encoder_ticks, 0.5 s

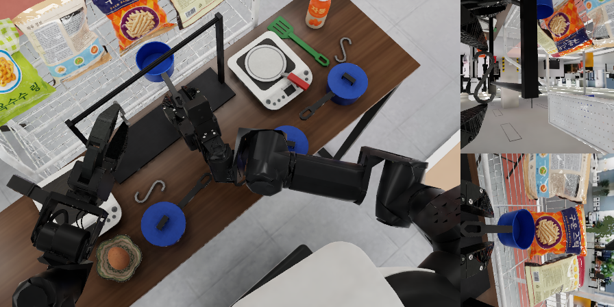R joints -15 -22 39 -95 -46 17 -53, 613 -168 76, 90 -20 -38, -22 -98 0, 37. L joints -24 30 -27 -92 131 35 13, 558 -25 278, 51 -86 -1, -2 -3 100, 78. Camera 174 47 1040, 24 -21 -95, -66 -75 0
1873,1801,2490,968,1528,2240,1443,37,1772,2384,1739,996,3533,2443,2190,78

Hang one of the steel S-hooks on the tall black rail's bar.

1870,1798,2495,969,1526,2239,1442,38,1770,2379,1747,999,3549,2435,2197,36
